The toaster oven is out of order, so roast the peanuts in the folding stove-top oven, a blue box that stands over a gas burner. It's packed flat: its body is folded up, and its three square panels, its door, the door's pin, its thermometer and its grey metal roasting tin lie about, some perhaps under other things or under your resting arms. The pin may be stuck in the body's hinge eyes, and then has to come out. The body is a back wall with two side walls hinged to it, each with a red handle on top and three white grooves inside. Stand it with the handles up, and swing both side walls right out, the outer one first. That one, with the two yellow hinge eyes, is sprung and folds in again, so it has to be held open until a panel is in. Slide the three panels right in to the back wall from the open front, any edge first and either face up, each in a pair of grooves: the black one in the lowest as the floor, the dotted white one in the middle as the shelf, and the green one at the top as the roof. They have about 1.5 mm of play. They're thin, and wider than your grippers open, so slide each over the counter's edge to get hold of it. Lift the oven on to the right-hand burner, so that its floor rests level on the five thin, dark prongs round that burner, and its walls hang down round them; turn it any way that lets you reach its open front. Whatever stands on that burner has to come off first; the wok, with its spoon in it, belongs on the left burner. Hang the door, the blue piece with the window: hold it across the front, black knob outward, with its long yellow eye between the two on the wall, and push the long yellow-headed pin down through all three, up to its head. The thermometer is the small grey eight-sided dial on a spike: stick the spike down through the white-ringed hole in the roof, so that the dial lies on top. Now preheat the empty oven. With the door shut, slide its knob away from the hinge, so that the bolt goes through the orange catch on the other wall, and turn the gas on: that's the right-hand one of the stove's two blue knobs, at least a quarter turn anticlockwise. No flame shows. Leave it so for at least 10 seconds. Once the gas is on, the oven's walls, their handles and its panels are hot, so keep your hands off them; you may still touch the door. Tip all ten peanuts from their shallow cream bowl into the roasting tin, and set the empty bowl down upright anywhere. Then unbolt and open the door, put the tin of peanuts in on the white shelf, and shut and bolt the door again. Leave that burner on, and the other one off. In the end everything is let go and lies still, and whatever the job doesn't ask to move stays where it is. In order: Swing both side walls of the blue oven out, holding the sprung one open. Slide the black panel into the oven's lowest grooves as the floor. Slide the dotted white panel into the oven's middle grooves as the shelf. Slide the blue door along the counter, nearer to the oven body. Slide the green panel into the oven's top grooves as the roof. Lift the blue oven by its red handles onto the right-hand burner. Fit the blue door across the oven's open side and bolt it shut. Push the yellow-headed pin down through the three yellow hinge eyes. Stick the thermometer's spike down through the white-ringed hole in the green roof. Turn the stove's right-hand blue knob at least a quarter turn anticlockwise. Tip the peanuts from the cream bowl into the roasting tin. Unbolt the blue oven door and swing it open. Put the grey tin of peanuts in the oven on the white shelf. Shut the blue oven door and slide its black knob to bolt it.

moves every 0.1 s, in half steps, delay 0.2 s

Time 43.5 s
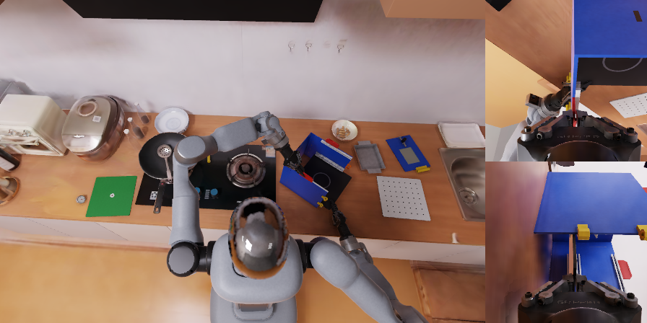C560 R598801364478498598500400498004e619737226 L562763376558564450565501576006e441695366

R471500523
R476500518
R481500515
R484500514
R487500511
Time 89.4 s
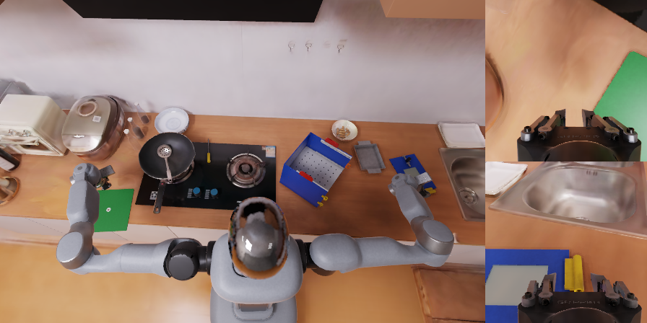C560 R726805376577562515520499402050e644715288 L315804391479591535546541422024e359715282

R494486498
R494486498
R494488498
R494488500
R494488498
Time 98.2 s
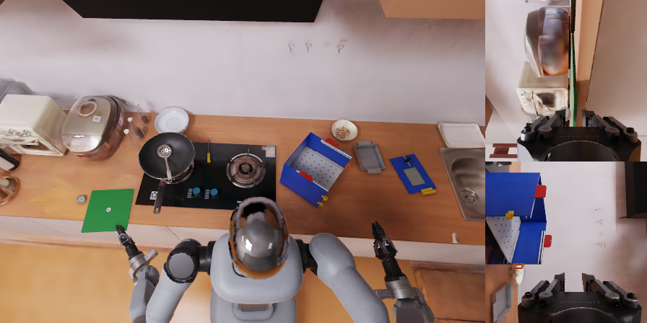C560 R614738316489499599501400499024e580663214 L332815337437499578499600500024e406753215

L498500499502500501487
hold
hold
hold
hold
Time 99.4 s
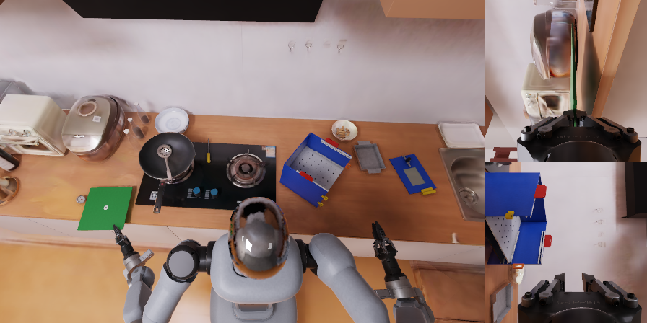C560 R614738316489499599501400499024e580663214 L331804337441500581500600500004e404743211

L522376531501524502497
L529380537504524501497
L541386545504524501497e512452487
L551394549501524502497e518470486
L562402555501524502497
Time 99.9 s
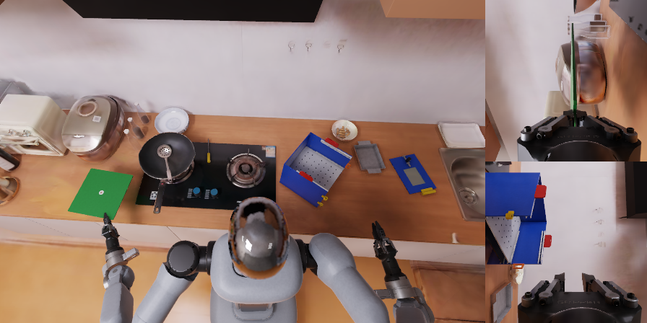C560 R614738316489499599501400499024e580663214 L336774343458500591500600500004e402721206

L570412561502524501497
L569434559502522501497e504516499
L561452550502518501497e509538498
L552456544504514501497
L537468531504510501497
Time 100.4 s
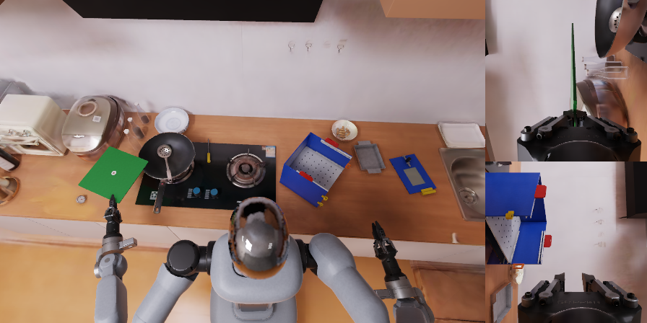C560 R614738316489499599501400499024e580663214 L351755356477501597500600499004e403717205

L542476535502512501497e492524506
L551478541502514501497e489530509
L561468548504516501497
L543478533502512501497
L543482533502512501497
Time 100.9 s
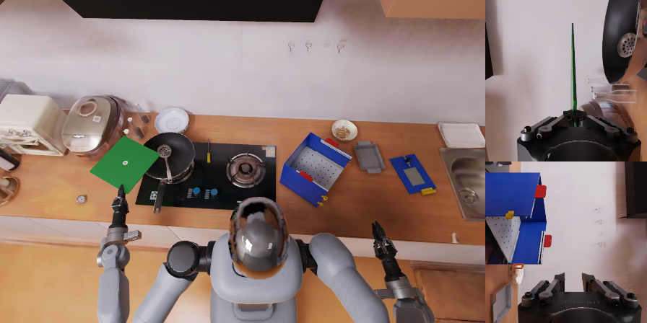C560 R614738316489499599501400499024e580663214 L364750367489500599500600500004e401723207

L551484541502514501497
L563480549502516499497e468520526
L543484533502510499497e481518517
L543486533502510499497
L551488541500514500497
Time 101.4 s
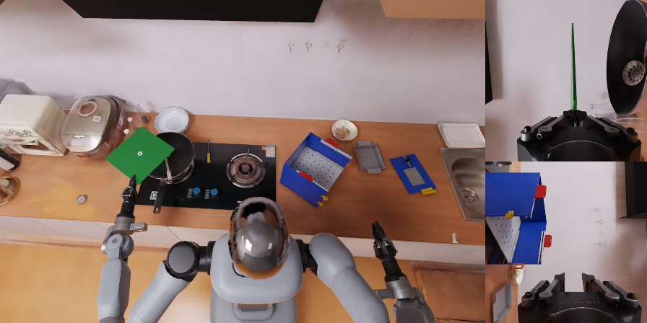C560 R614738316489499599501400499024e580663214 L375747375500500600500600500004e395724212

L564484547502518501497
L543486531502510501497
L544490529502510499497
L554488536502514499497
L565484541502518501497
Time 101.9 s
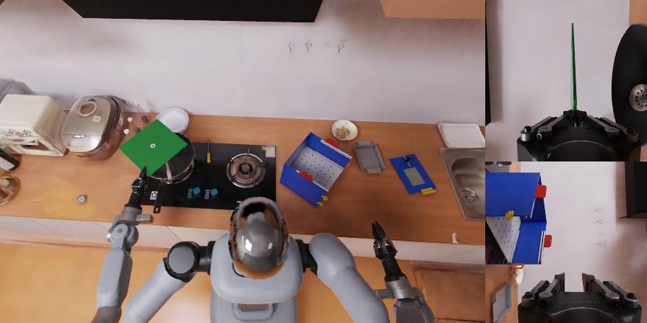C560 R614738316489499599501400499024e580663214 L387745385511500599500600501004e386726219

L542490526500510500497
L543490524501510498497
L558490531501514498497
L569486534502516501497
L545490523502510501497
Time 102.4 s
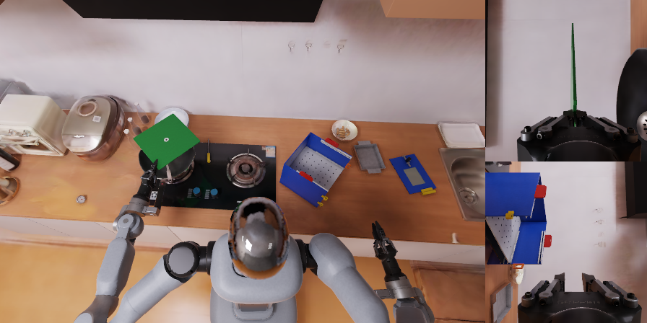C560 R614738316489499599501400499024e580663214 L399744392522500598500600501004e379727227

L550490520501512498497
L562490524501514498497
L572488526502516501497
L550490516502512501497
L551490512501512498497
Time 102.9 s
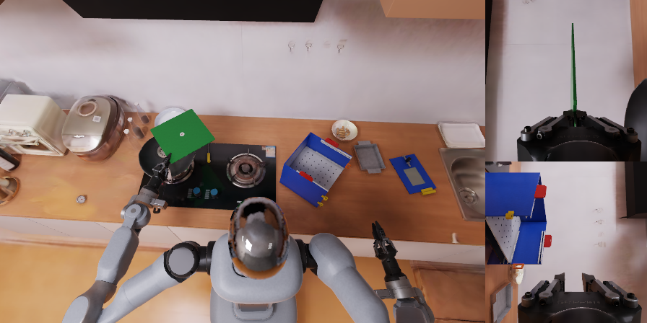C560 R614738316489499599501400499024e580663214 L416742399534500594499600501004e372726238

L562490515501514498497
L574488519502516501497
L551490512502512499497
L552490506501512498497
L564494508500514500497
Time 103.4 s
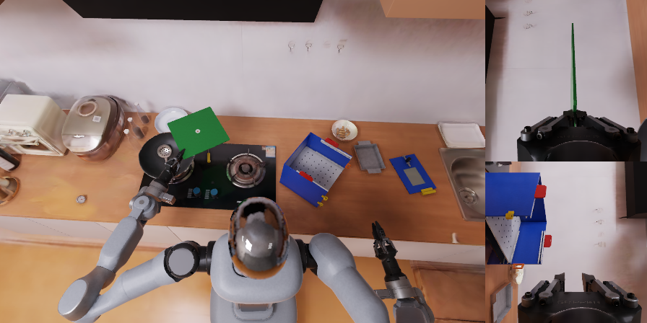C560 R614738316489499599501400499024e580663214 L430741403545499589500600501004e366724249

L578490509502516501497
L553490504501510498497
L552492500501512498497
L566494500500514500497
L577490501502516499497
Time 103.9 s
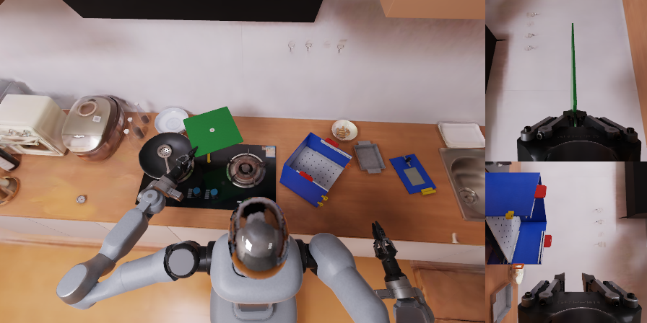C560 R614738316489499599501400499024e580663214 L444740404554500584500600500004e362721260

L552490498502512499497
L551494496500512500497
L564494495500514500497
L577494492501516498497
L552494494501512498497
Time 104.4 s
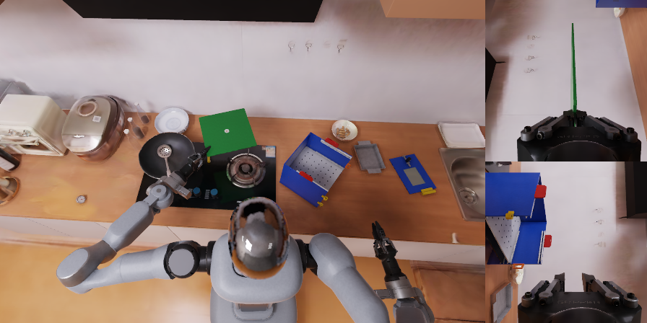C560 R614738316489499599501400499024e580663214 L458740404563500577500600501004e360718270

L551494489500512500497
L563494489500514500497
L577494484502518499497
L551496489501512498497
L546500490498510499497
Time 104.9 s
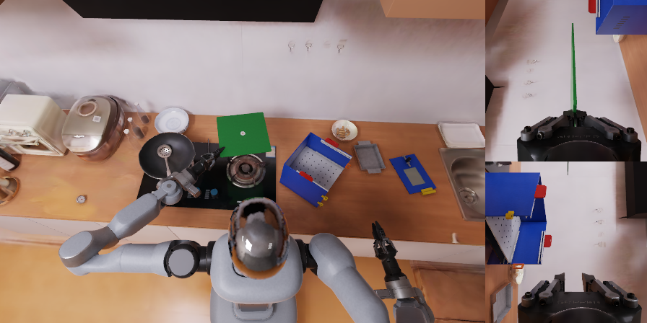C560 R614738316489499599501400499024e580663214 L477739401574499567500600501004e360713285

L561498488500514500497
L576494482502518499497
L548496491501510498497
L546496492500510500497
L561492488500514500497
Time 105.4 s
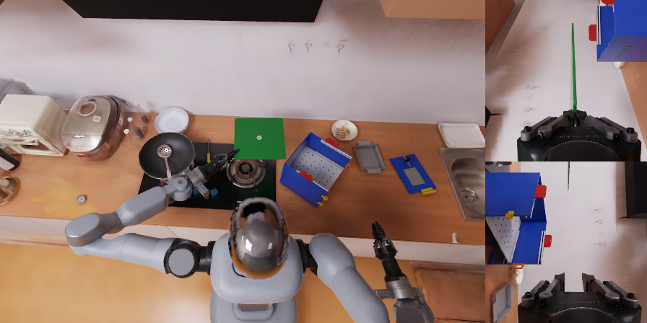C560 R614738316489499599501400499024e580663214 L491739398581499558500600501004e362708299

L573490483502516499497
L549494489502510499497
L547496488501510498497
L560494486501514498497
L572492481500518500497
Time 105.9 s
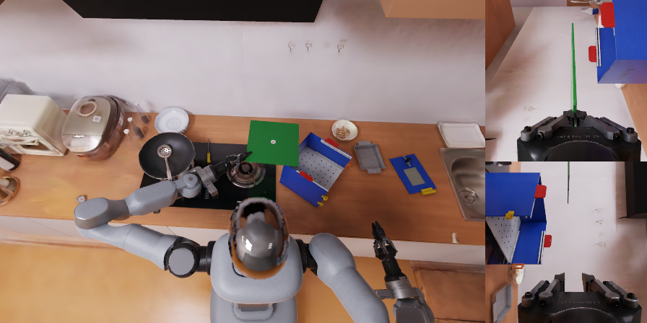C560 R614738316489499599501400499024e580663214 L505739395587499549500600501004e366705313

L547494488500512500497
L547494488501512498497
L561496484501514498497
L573492477502516499497
L547494486501510498497
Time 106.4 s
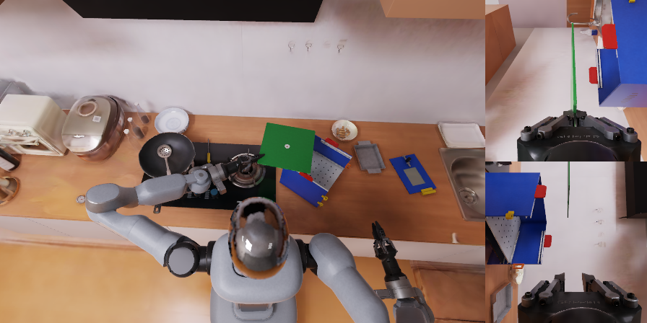C560 R614738316489499599501400499024e580663214 L519739391592500539500600500004e371703324

L547494488501510498497
L561494484501514498497
L572492474501518498497
L546494486501512498497
L546494486501510498497
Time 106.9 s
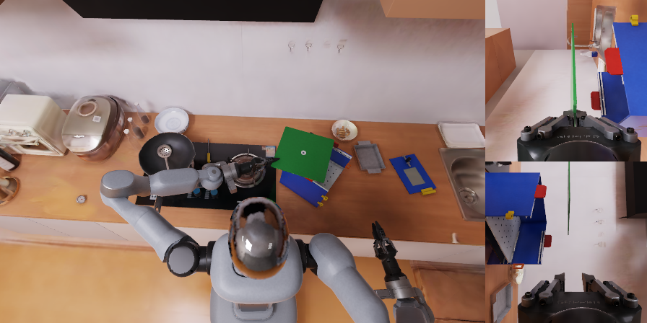C560 R614738316489499599501400499024e580663214 L536740385597500525500600501004e382702338

L559494481500514500497
L570494472501518498497
L546494486501510498497
L546496486501510498497
L560494477501514498497
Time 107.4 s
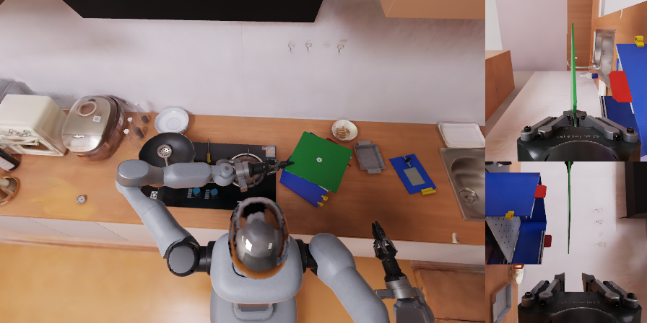C560 R614738316489499599501400499024e580663214 L549740380599500514500600500004e393702348

L571494470501518498497
L546494484501510498497
L543494487500510500497
L558496479498514499497
L566492471501516498497
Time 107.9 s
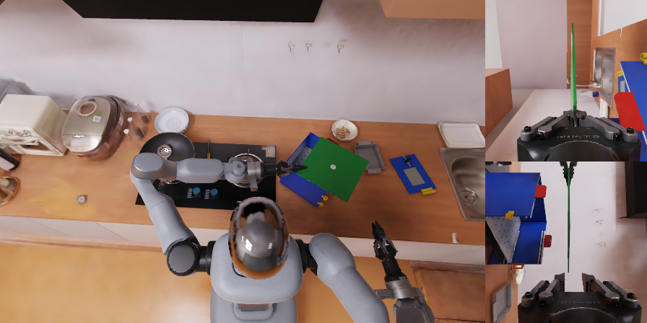C560 R614738316489499599501400499024e580663214 L561740374600500503500600501004e402703356

L544496483501510498497
L537494487501508498497
L537496486501508498497
L534494482501510498497e540490513
L526494489501508498497e532486511
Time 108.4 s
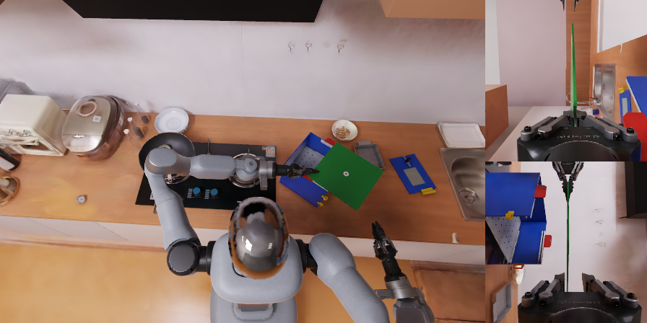C560 R614738316489499599501400499024e580663214 L575741368600500491500600501004e414703361

L522494494
L518496495498502499497
L514496494498504499497
L512494495
L514494496
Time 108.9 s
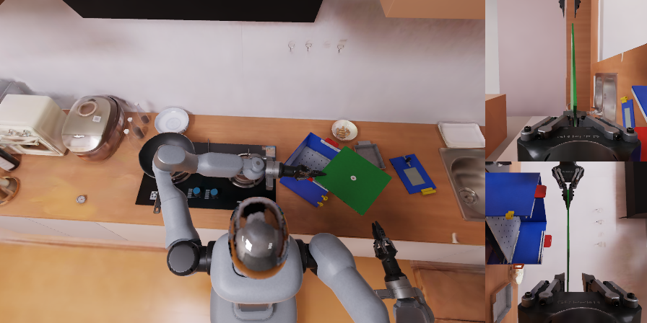C560 R614738316489499599501400499024e580663214 L580741366599500486500600501004e421702364

L514494494501504498497
L514494494
L509492496
L505490497
L502492499
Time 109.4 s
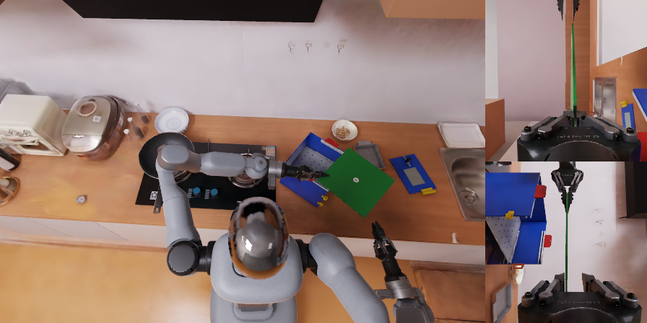C560 R614738316489499599501400499024e580663214 L582741365599500484500600501004e423703364

L502492499
L502492499
L502492499
L502492499
L502494499
L502496499
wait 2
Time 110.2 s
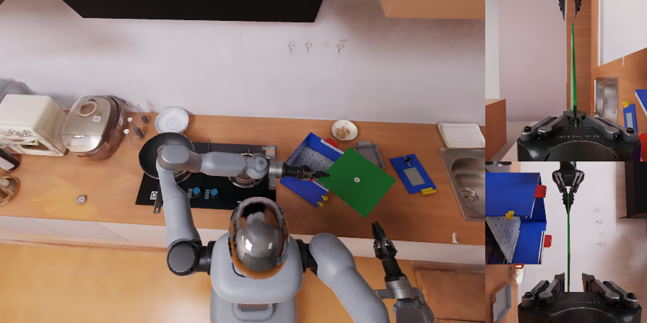C560 R614738316489499599501400499024e581663215 L583740364599500484501600501004e423703365

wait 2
R500504523
R498506545
R491504554
R491502547
R492500535
R492500527
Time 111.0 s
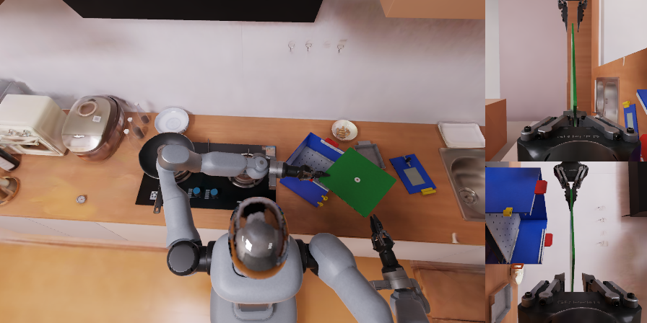C560 R614740325489499599501400499024e585664215 L583740364599499484501600501004e424703365

R495500526
R496500515
R496498513
R498500516
R495500517
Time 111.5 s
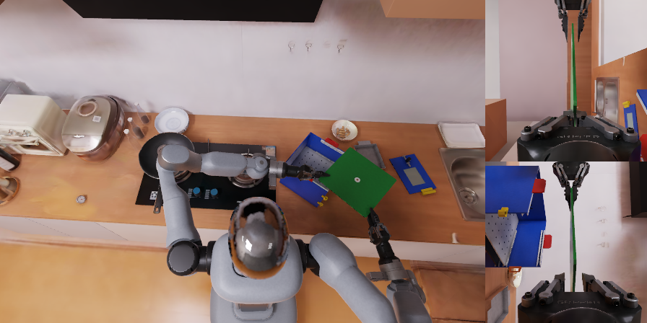C560 R613740330489499599501400499024e588665216 L583740364599499484501600501004e424703365

R497500510
R497498510
R499500512
R496500513
R496500513
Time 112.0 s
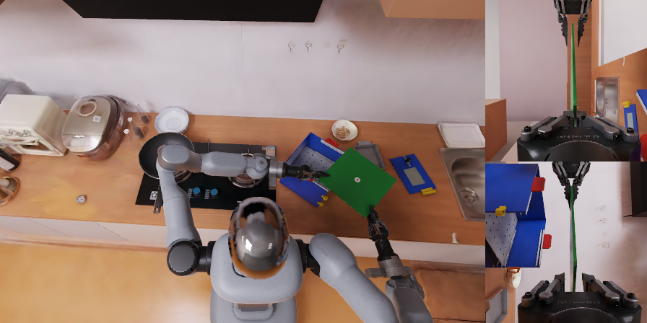C560 R612740333489499599501400499024e589665217 L583740364599499484501600501004e424703365

R498500508
R497500503
hold
R499500502501500498476
R499500502501500498476
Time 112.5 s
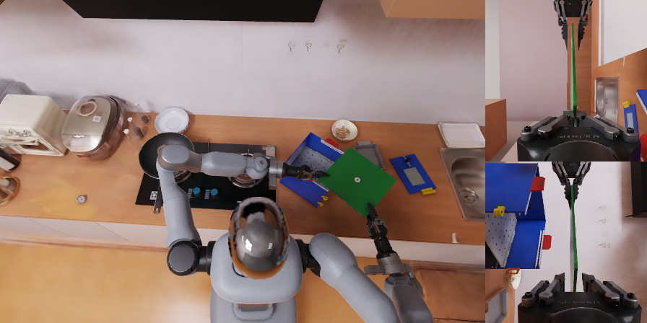C560 R612740334489499599501400499024e590665217 L583740364599499484501600501004e424703365

R499500502500500500486
hold
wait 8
L498500499500500500521
L498500499500500500521
L501502498500500500516
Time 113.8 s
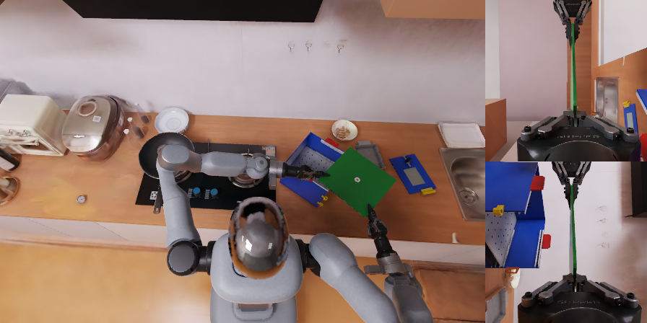C560 R612740335489499599501400499004e590666217 L583740365599499484501600501007e424703365

R501496498 L500506500
R501496498 L500510500
L500510500
R502496501 L498510499
R502496501 L498510499
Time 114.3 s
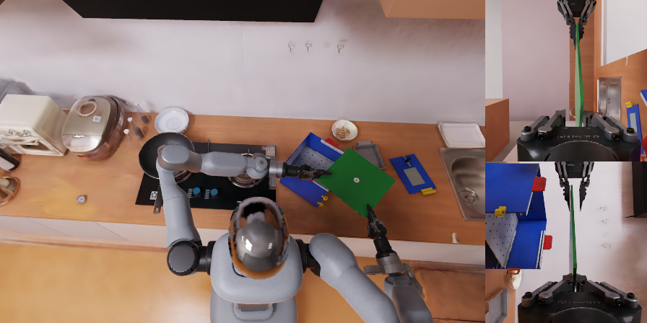C560 R612740335489499599501400499004e591666217 L583739364599498484502600501023e423703364

L499510502
L469510508
L439510512
L425512516
L457514505
L474514503507506504500
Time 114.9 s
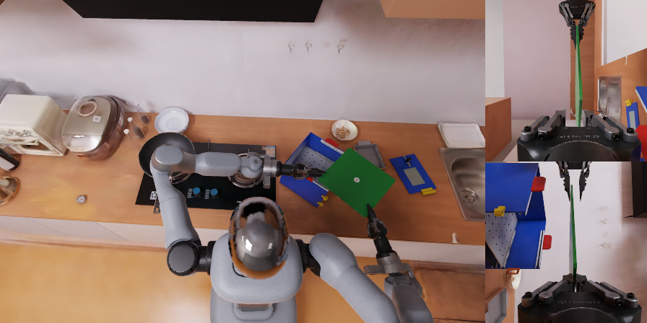C560 R612740335489499599501400499004e591666217 L573738366599498484503600501023e417702362

L474512503516510502500
R528508495500496500497 L478510521520508502500
R556516493500492500497 L487514517522512502500
R569522492499494498497 L491512516522512502500
R569520492501494498497 L491512518520510502500
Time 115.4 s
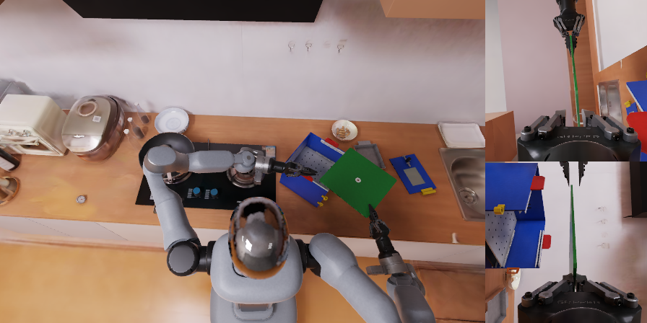C560 R617741334486499599501400499004e594668218 L568739367597500475504599514023e413700361

R571520493500492500497 L489510516523510500500
R569520492499492498497e553520527 L491508516523510500500
R569524492499492498497e554522530 L491508518522510502500
R569532492498492499497 L491508518527512501500
R558526493 L493508517523510500500
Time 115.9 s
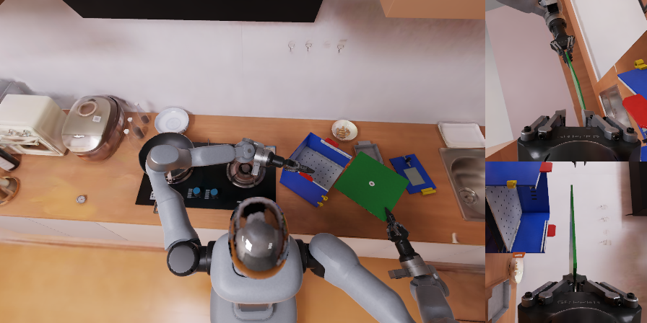C560 R633746332479499598501400499004e607675222 L566739369593504465508594533023e416699362

R543536495498496499497 L493508519523510500500e524478505
R532548497498492499497 L488510520529514500500e528472504
R518564501500492500497 L487510523533514501500
R508572502500494500497 L489512526531514502500
R499554502 L492510521520508502500
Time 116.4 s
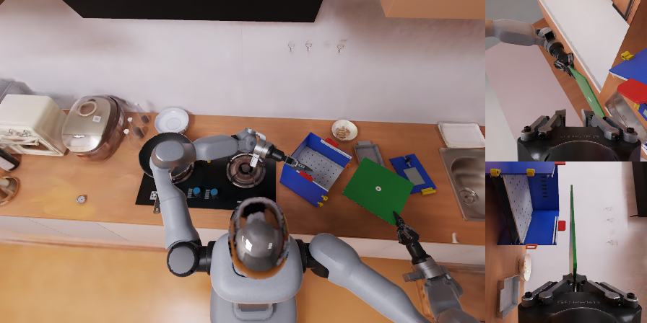C560 R643756331473499596501400499004e617683227 L563739371588512454517583553023e422695363

R496532505 L492510523523508500500
R492526508500496500497 L486512519531514500500
R483522516e504522495 L489506524533516501500
R478514521e497518489 L489508526534514499500
R484504514 L488510528535514500500
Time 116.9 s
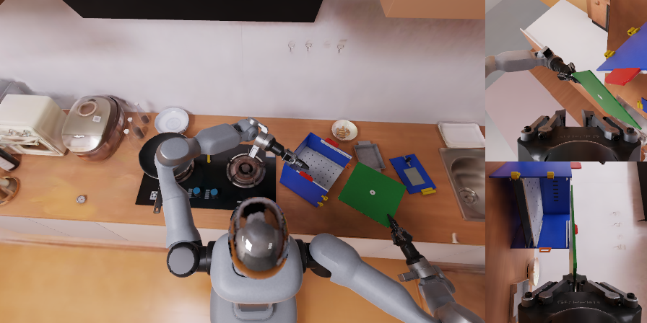C560 R641765332470500596501400500004e622690230 L561739373582522446525570567023e426692363

R492500506 L487510525533516501500
L489506526534516499500
L488508528534514499500e514494502
L487508525535514500500e510496501
L490502522534516497500
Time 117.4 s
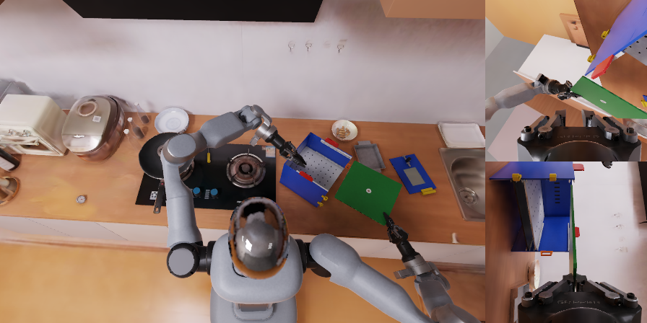C560 R639766335470499595501400499004e622692228 L557740377572539442541544580023e434687363

L490502522534516499500
Re494506490 L491504525534516499500
Re493506490 L495504517519508499500
L495506517517506499500e498502499
L491506518523508498500e498500499
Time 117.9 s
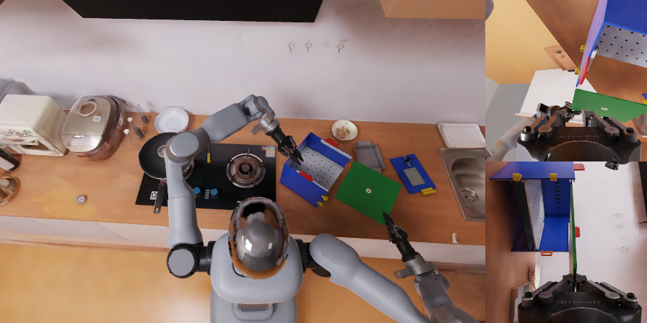C560 R639766335470499595501400499004e622693228 L555739380564552444554521582023e437684363

L493500517521508498500
L491502516521510500500
L493504517523510500500
L495502517523510498500
L497504512513504499500
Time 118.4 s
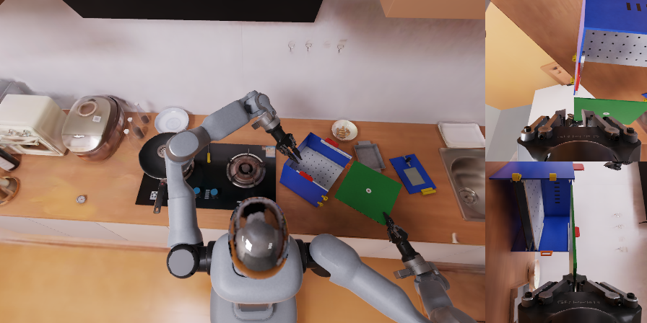C560 R639766335470499595501400499004e622693227 L553739383559562448562505578023e437682362

L500504506
L500504506
L500504508
L500504508
L500504508
L500504506
L500504506
L498504506
L498506506
L498506506
L498504506
L498504506
L506532502502498501494
L511560497502498501494
L511576491
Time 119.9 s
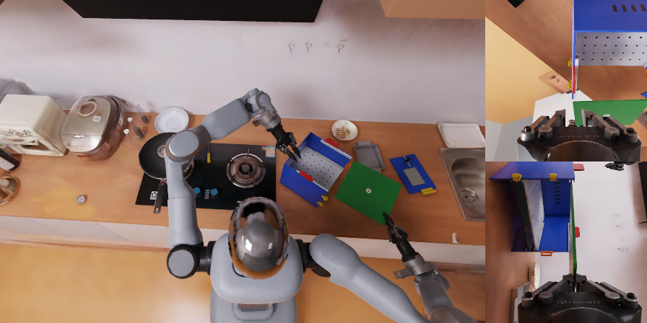C560 R639766335470499595501400500004e622693227 L553740384559564451564500577022e438681362

L511574491
L513562491
L513556491
L508534494
L508524494e496522505
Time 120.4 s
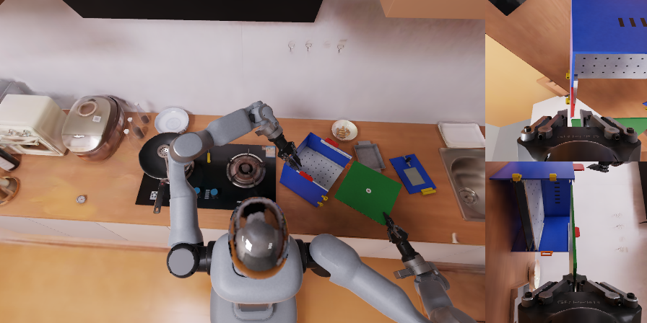C560 R639766335470499595501400500004e622693227 L557756381559564451564500577018e439687364

L512522493e496524507
R498500501 L518522488
R496500505 L515518490
R496498505 L510514493
R499498504 L508514494
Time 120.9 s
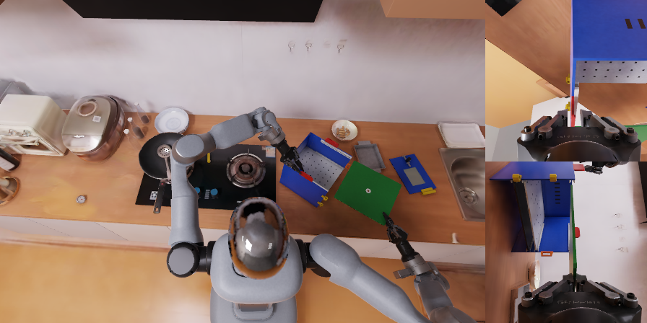C560 R638766335470500595501400500004e622693227 L560761379559564451564500577018e440691365

R499498504 L507514496
R499498504 L508514494e496522505
R499498504 L507514496e495524505
R501498504 L507508498
R498498506 L503506503
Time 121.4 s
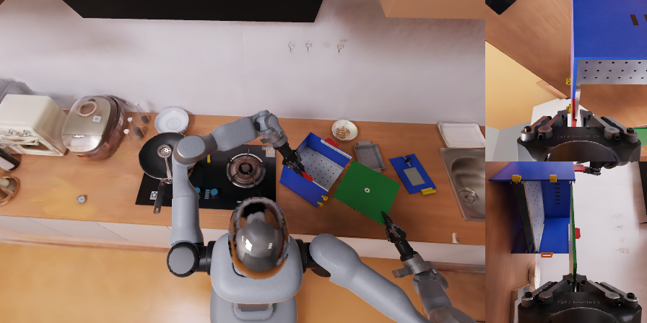C560 R638766336470499595501400500004e622693227 L562763377558564451564500577018e440693366

R495496509 L501506502
R498496508 L501504502500498500482
L501504502500498500482e496510501
L501504504502498501491
L501504502500500500495
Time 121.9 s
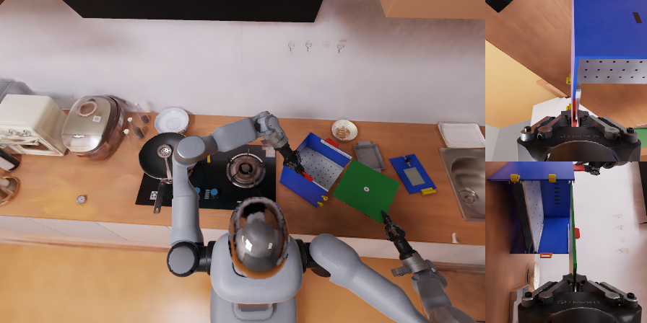C560 R637766337470499595501400500004e622693227 L562764376559564451564500577008e440695366

L499504502500500500495
L501504504502500501495
L501504504
L501504504
L501504504
L501504504
L499504502
L499504502
L499504502
L499504502
L499504502
L499504502
L499504502
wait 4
R496502501
R493502504
R488502507
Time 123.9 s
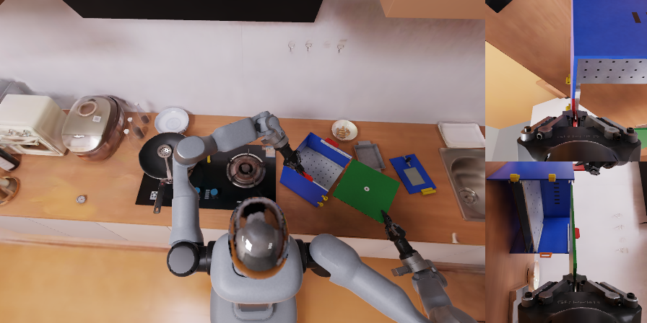C560 R638766337470499595500400500004e622693227 L562764377559565451564500577006e440695366

R485500508
R485500510
R489498511
R489498511
R489498511502500501497
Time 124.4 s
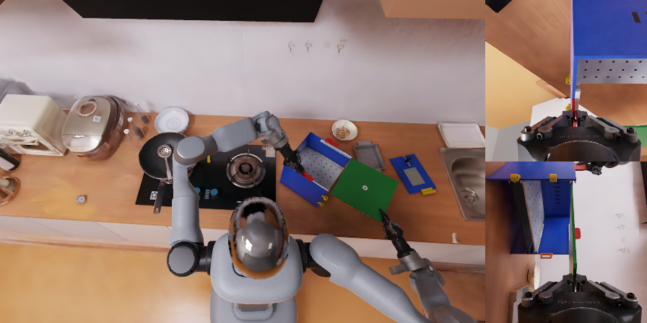C560 R636766339471500596500400500004e622693227 L562764377559565451564500577006e440695366

R480498511
R472498511501502502497 L498502499
R466498511 L496502499
R466498509501500502497 L497502497
R474498505 L497502497
